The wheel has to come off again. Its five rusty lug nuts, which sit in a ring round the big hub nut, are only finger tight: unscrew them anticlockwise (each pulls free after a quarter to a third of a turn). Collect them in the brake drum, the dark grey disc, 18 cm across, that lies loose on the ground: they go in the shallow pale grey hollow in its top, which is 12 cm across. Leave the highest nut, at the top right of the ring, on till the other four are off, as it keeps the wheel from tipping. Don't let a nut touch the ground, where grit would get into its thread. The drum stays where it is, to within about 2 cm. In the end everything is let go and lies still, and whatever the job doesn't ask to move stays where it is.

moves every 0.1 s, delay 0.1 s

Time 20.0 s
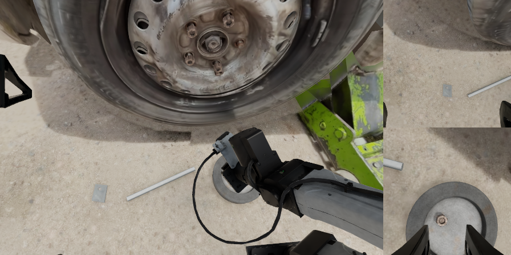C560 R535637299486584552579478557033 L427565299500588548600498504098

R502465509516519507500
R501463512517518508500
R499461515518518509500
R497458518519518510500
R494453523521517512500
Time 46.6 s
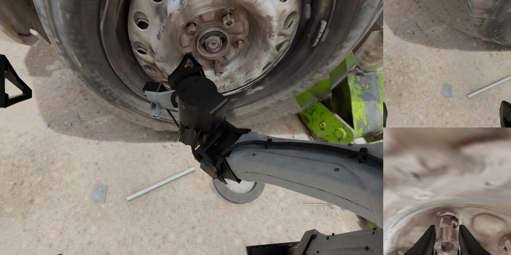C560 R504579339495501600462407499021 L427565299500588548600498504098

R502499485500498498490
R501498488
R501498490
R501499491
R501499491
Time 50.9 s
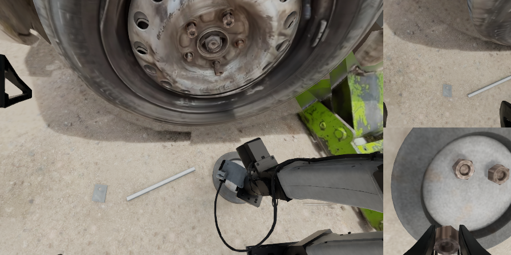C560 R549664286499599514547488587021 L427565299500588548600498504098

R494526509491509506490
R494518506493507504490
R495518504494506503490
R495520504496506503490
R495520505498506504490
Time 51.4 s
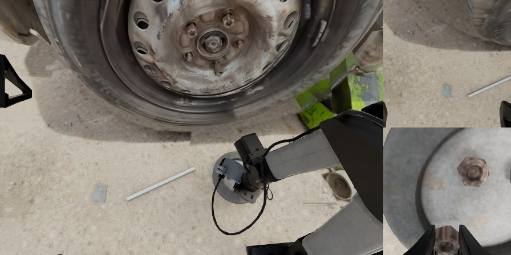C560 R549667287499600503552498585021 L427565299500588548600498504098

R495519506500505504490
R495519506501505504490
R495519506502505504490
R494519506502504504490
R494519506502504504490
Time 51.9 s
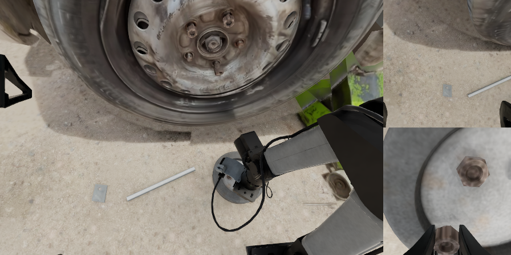C560 R549667287498600501553500585021 L427565299500588548600498504098

R495519506502504504490
R495519506502504504490
R494519506502504504490
R500500500500500500490
hold
R501501498
R501502498
R501499500
R500496501499502501490
R498496505500503502490
R497498507499504502490
R497503506499504502490
R497507504498504502490
R499511500497504502490
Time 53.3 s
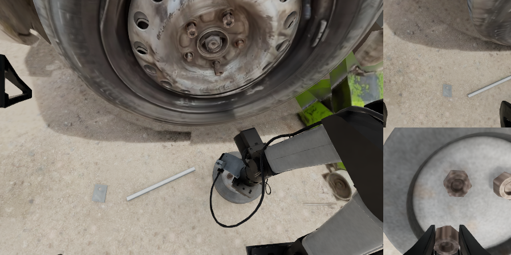C560 R548667291496600506555497584021 L427565299500588548600498504098

R500514496495503502490
R500513496496502501490
R500511496496502501490
R500509496496502501490
R500509495496502501490
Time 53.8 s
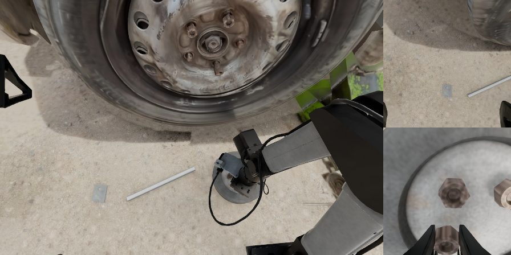C560 R548669292496600506556497583021 L427565299500588548600498504098

R500508494495501501490
R501507494495501501490
R501506493495501500490
R501505494495501500490
R501505493495501500490
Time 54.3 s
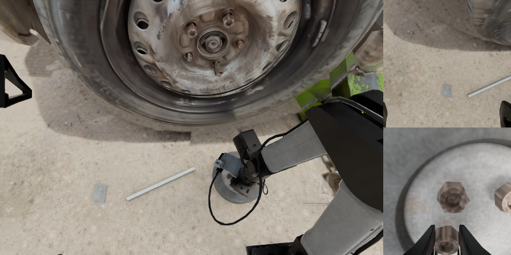C560 R547670292495600507556497583021 L427565299500588548600498504098

R501505493495501500490
R502505492495501500490
R502505492495501500490
R502505492495501500490
R502505492495501500490
R502505492495501500490
R501505493495501500490
R501503495496501500490
R501503495497501500490
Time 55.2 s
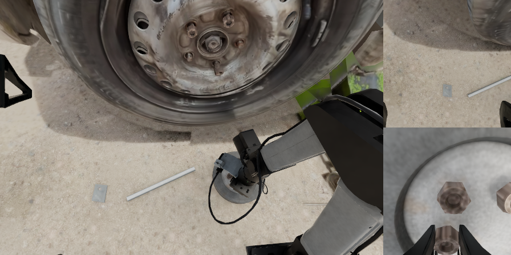C560 R547670292495600505556499583021 L427565299500588548600498504098

R501503494
R501503494
R501503494498500500514
R501503494498500500512
R501503494498500500511
R501502495
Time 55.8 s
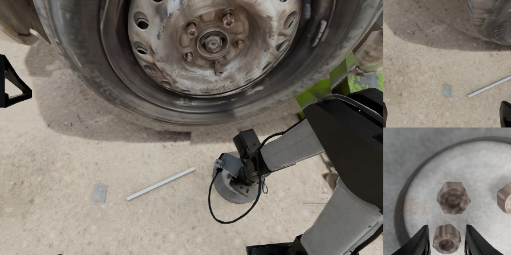C560 R548671292495600504557499582032 L427565299500588548600498504098

R501502494
R501502494
R501490493500502500500
R500478491502503501500
R497461492508508502500
R494449494514512502500
R491445495516514503500
R492447496516516502500
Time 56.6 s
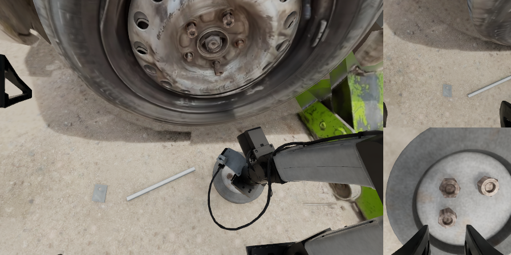C560 R543653293490597524564488576032 L427565299500588548600498504098

R493451498515518503500
R493453498514519503500
R493454500514520503500
R492451505516520504500
R489446513518520506500
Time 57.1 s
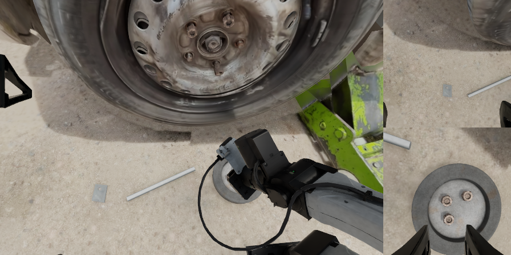C560 R537635292488590543576481562032 L427565299500588548600498504098

R488443517520520508500
R488443519521520509500
R487442520522520509500
R486441522523519511500
R485438524524519512500
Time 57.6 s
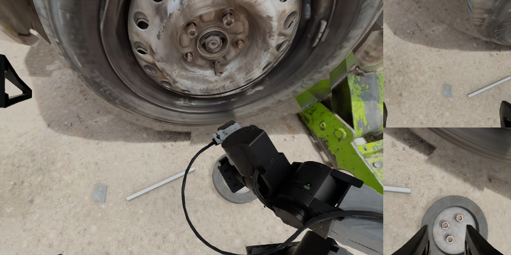C560 R529616297488576564587478544032 L427565299500588548600498504098

R485437526525518514500
R483434527526517515500
R481434529526516516500
R479433529526515517500
R478432530527514519500
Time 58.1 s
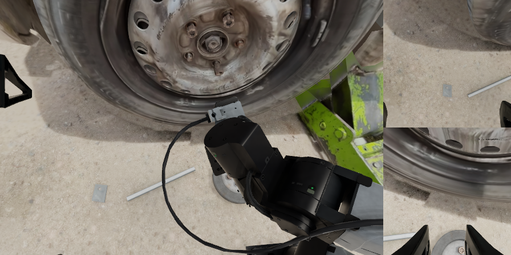C560 R521598305489557581595482526032 L427565299500588548600498504098

R478431530528514520500
R478430531528512521500
R478428531528511522500
R478427533528510523500
R478427535529509523500
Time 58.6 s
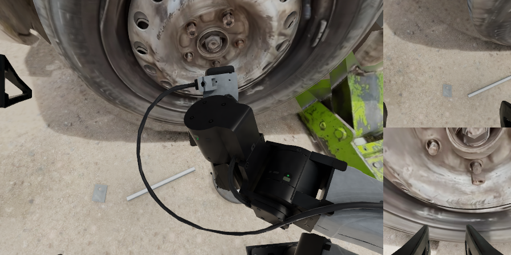C560 R511580316489532594599495513032 L427565299500588548600498504098

R484438534525507520500
R490448530522506517500
R497456525518505515500
R497460520515504513500
R497464515513503512500
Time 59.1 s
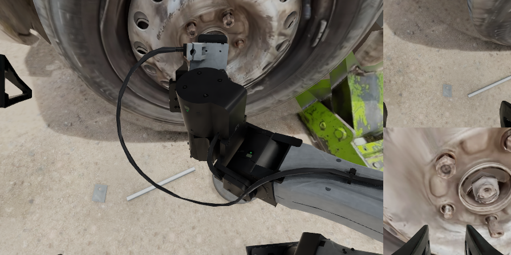C560 R505570327491512599599507508032 L427565299500588548600498504098

R498469510511502510500
R499475508509501508500
R500478509507501506500
R500481510506501505500
R500481511505501504500
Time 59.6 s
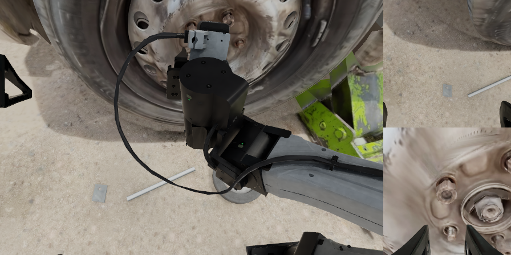C560 R504567331492506599599512507032 L427565299500588548600498504098

R499482510505501504500
R499482507505500504500
R499483504505500504500
R500484502505500504500
R501484501505501504500
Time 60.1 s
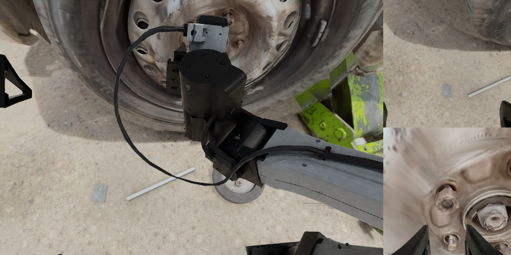C560 R504566333491506599599512508032 L427565299500588548600498504098

R501484501504501504500
R501485501504501504500
R501485501504501504500
R501485501504501504500
R501485501504501504500
R501485501504501504500
R501486501504501504500
R502489501503501503500
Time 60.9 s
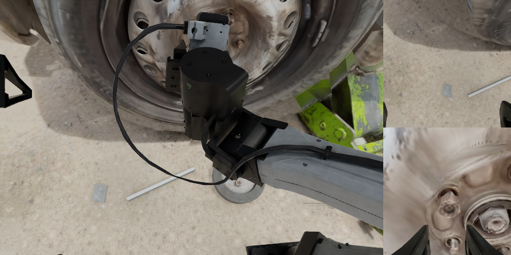C560 R504564333491503600599514509032 L427565299500588548600498504098

R502493501
R502496501
R501496500
R501497500
R501497500
R501497500
R501497500
R501497500
R501497500
R501498500
hold
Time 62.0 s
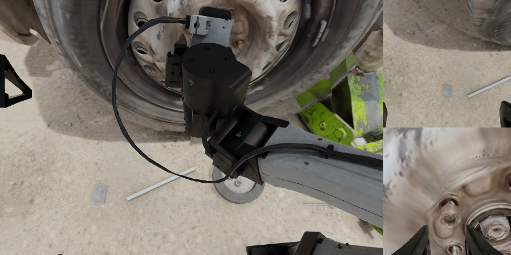C560 R504563334491502600598515508032 L427565299500588548600498504098

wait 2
R500499502
R500499505
R500499509
R498502510
R497505510
R496505509
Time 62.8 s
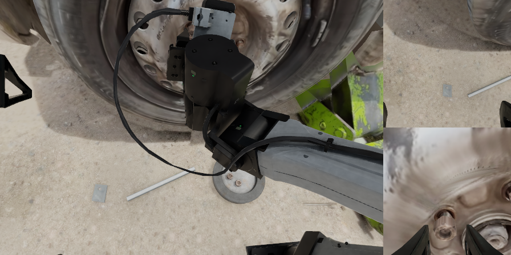C560 R505562337493502600599516507032 L427565299500588548600498504098

R496504509
R496502507
R496503505
R496503505
R496504504
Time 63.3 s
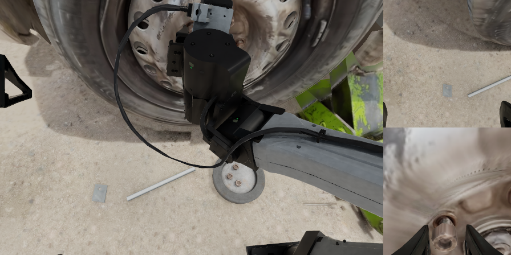C560 R505562339493501600599516507032 L427565299500588548600498504098

R496504503
R497504501
R497503501
R497503500
R497503500
R497503500
R497503500
R497503501
R497503501
R498503500
R498502500
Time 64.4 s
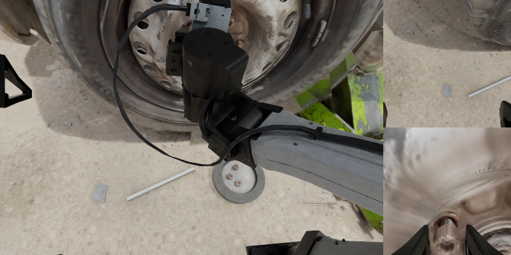C560 R504562340492502600599516507032 L427565299500588548600498504098

R499502500
R499502500
R499502500
R499502500
R499502500
R499502500
R499502500
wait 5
R500501500500501499467
R500501500500501499467
R499500500500500500480
R500501501500500500480
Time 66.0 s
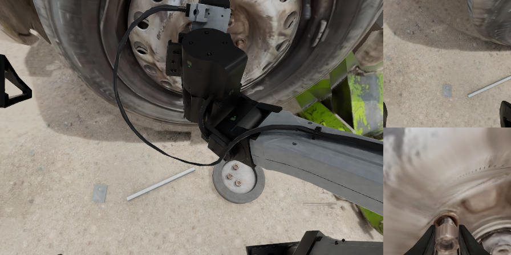C560 R504562340493502600599515507020 L427565299500588548600498504098

R500501501500500500480
R500501500501500495490
R499501499501500490490
R499501499501500485490
R500501499502500481490
R500501498502500479490
R500501498502500477490
R500501498502500470490
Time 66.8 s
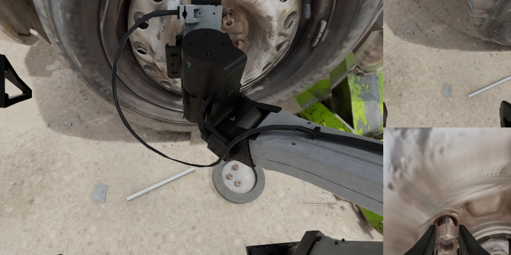C560 R504562340493502600600496507020 L427565299500588548600498504098

R500500498503500463490
R500501498504500451490
R501501497504500443490
R501501497505500436490
R501501497505500432490
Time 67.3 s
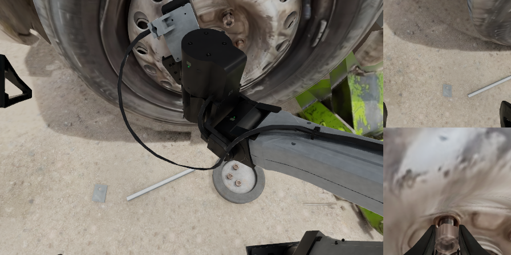C560 R505562340493502600581442506020 L427565299500588548600498504098

R501501496505500431490
R500501496505500431490
R500501496505501433490
R500501496505500435490
R500501497504499442490
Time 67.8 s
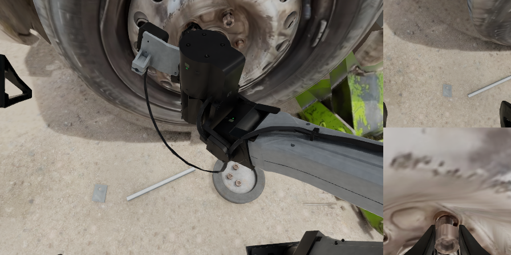C560 R505561339495501600514401502020 L427565299500588548600498504098

R500501497503499448490
R499501494503498460490
R499501492502498468490
R501501490501498480490
R501501487501499489490
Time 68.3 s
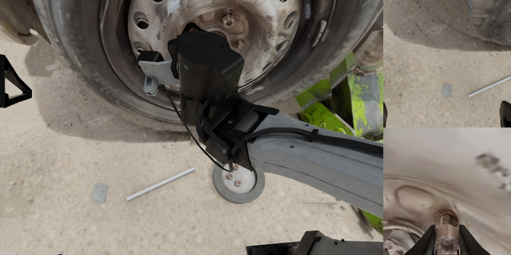C560 R505561339495501600465406499020 L427565299500588548600498504098

R501501485500499494490
R501501486500499497490
R501501489
R501501492
R503500494
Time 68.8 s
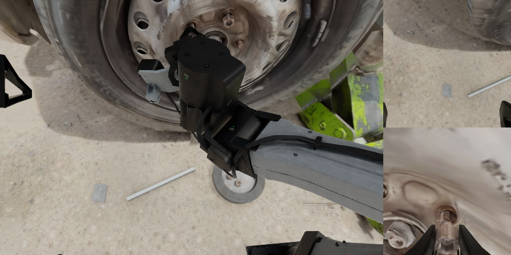C560 R504562336494501600460408499020 L427565299500588548600498504098

R504499494
R504499494
R504499494
R504499494
R504499494
R503499495
R502498497
hold
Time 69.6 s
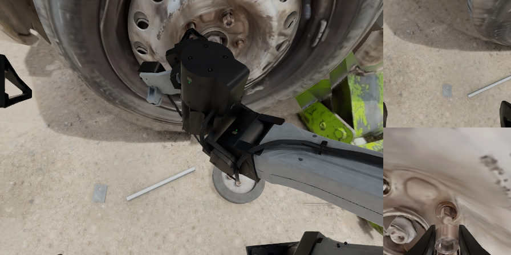C560 R505561335493501600461408498020 L427565299500588548600498504098

hold
hold
hold
hold
hold
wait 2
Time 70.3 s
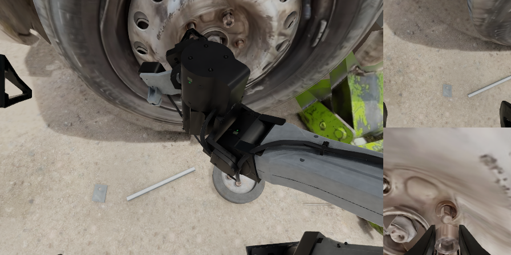C560 R505561335493501600460408498020 L427565299500588548600498504098

R504506489495500503490
R507511478491500506490
R518527468483501511490
R527541465478502515490
R536559468472505516490
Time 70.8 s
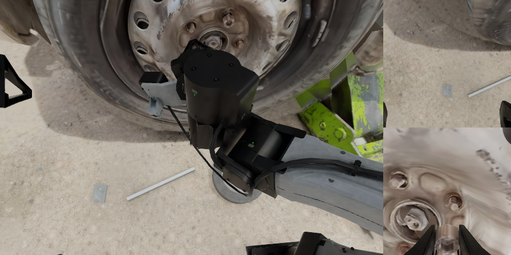C560 R508565326490511599469405508020 L427565299500588548600498504098

R537571471469505515490
R536578474467506515490
R536580475466507516490
R536579477466509516490
R534577477467509517490
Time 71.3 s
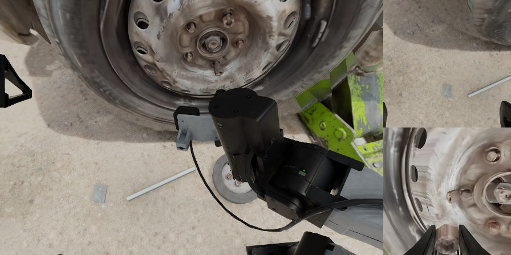C560 R523590315492544589489411543020 L427565299500588548600498504098

R532576477467510517490
R531575477468511516490
R528573479468511516490
R527573480469512515490
R524573481469513514490
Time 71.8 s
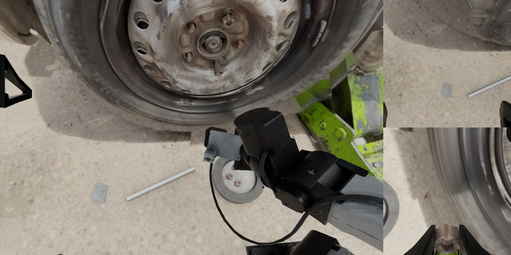C560 R540620307496576565516436576020 L427565299500588548600498504098

R522574481469513513490
R520573484470513513490
R518570488472514512490
R514569492473515511490
R512569494474515510490
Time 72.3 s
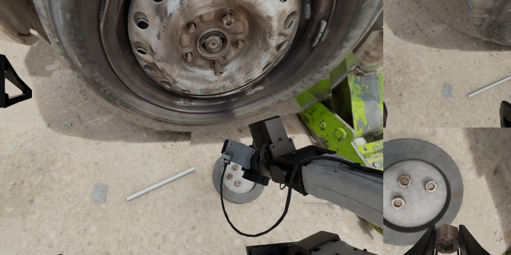C560 R552651299499596528539474589020 L427565299500588548600498504098

R508560498478515508490
R504550506483514507490
R500536510489511506490
R499529508491509505490
R499521502492506503490
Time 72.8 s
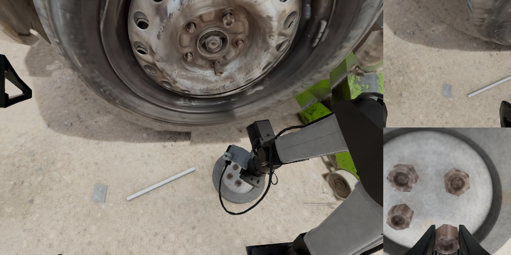C560 R555668300497599510552493585020 L427565299500588548600498504098

R499518498492505502490
R499514496493504502490
R500513495493504502490
R500510494494503502490
R500510494494502502490
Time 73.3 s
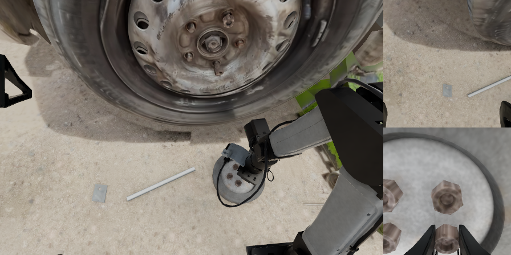C560 R554670301497600507555496583020 L427565299500588548600498504098

R500510494495502502490
R500510494495502502490
R500510494495502502490
R500510494495502502490
R500510494495502502490
R500510494495502502490
R500510494495502502514
R500510494495502502513
R500510494495502502511
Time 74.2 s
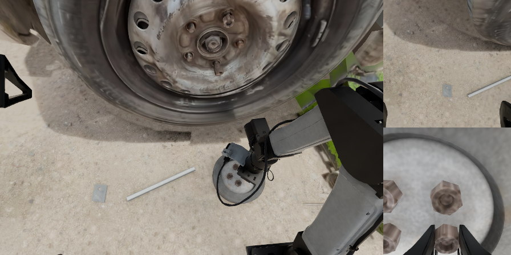C560 R555671302497600507556496583032 L427565299500588548600498504098

R499510490494501502500
R499509491495501501500
R499509490495501501500
R499497489497502502500
R500485487500504502500
R498467486506508503500
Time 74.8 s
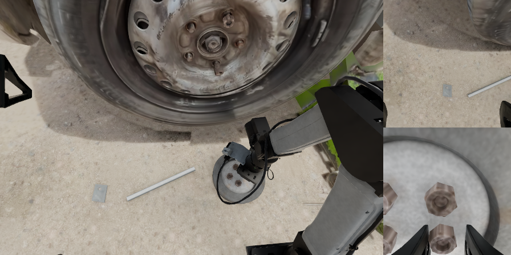C560 R555670301496600507557497582032 L427565299500588548600498504098

R495451490512512504500
R492444496515514505500
R490445496515515505500
R491449494513516505500
R492452492512517505500
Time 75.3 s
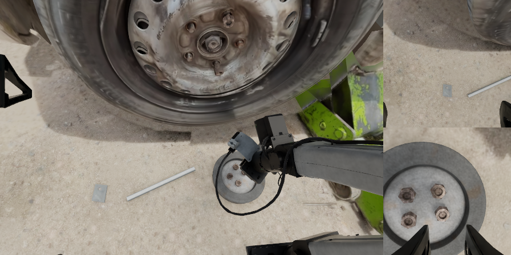C560 R550647303490594534569482570032 L427565299500588548600498504098

R493453493512518505500
R494454495512519506500
R495455497512519506500
R495453502513519507500
R493448507515518508500
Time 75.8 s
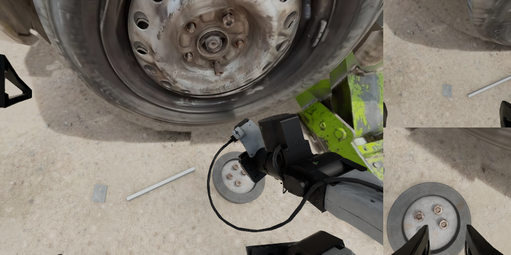C560 R544627302488583554582477553032 L427565299500588548600498504098

R492442512518518509500
R492440515519518510500
R492440516520518511500
R492440517520517512500
R492438518521517513500
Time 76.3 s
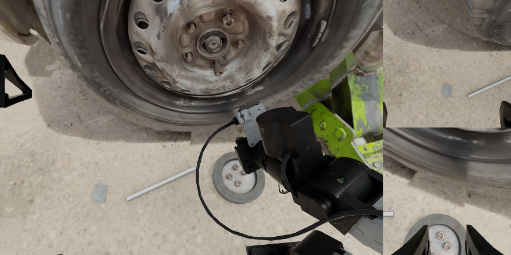C560 R537607306487567573591479535032 L427565299500588548600498504098

R491435521523516514500
R489431524525515516500
R488428525526514517500
R487427526526514518500
R486427528526513518500
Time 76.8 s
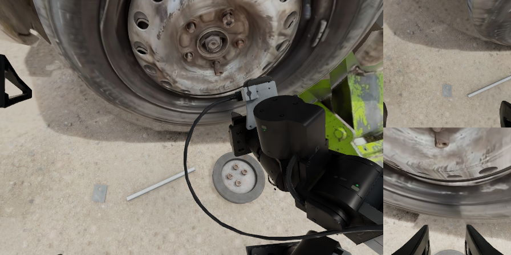C560 R530587312488545588597488520032 L427565299500588548600498504098

R486428529526512519500
R487428531526510520500
R486427532527509521500
R489437532524507519500
R494448529520506516500
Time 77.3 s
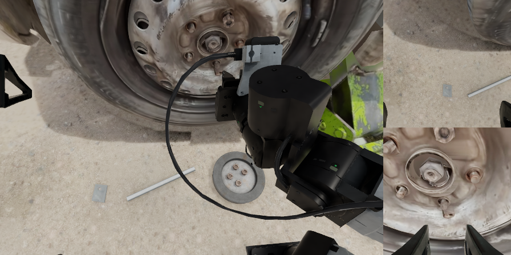C560 R522569323489520597599503511032 L427565299500588548600498504098

R498458525517505513500
R501464521514504511500
R500467517513503509500
R500471512510502507500
R500475510508501505500
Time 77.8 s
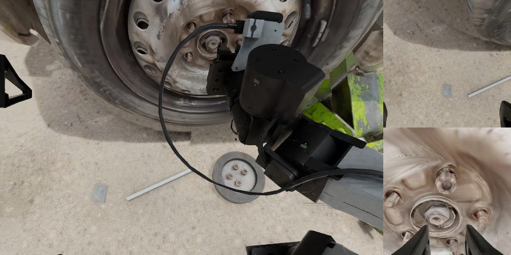C560 R521563330491508599599512508032 L427565299500588548600498504098

R500479510507501503500
R500482512506501503500
R500484513505501502500
R500484513504501502500
R501483509505501502500
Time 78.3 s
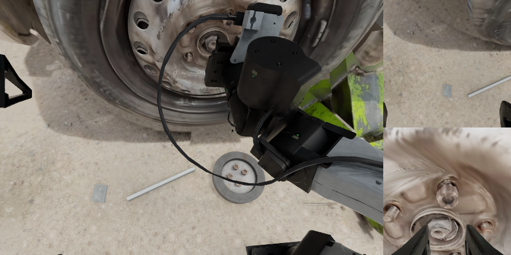C560 R521562334492506599599513507032 L427565299500588548600498504098

R501483506505501502500
R501485504504501502500
R501485504504501501500
R501486504504501501500
R501486504504501501500
R502487504504501501500
R502486504504501501500
R502486504504501501500
R502487503504501501500
R502487503504501501500
R502487503504501501500
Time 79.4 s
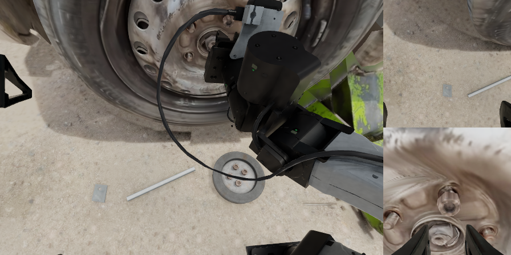C560 R521561334491505599599514508032 L427565299500588548600498504098

R502487503504501501500
R502487503504501501500
R501488503503501501500
R500491502
R500495502
hold
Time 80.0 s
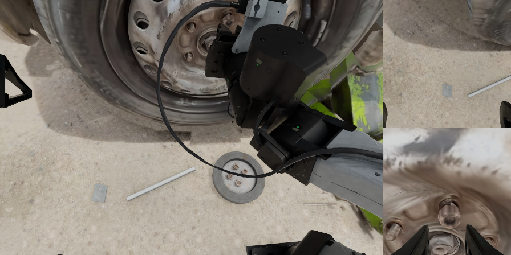C560 R521558335492502600599515508032 L427565299500588548600498504098

hold
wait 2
R500501503
R500503505
R499503508
R499502509
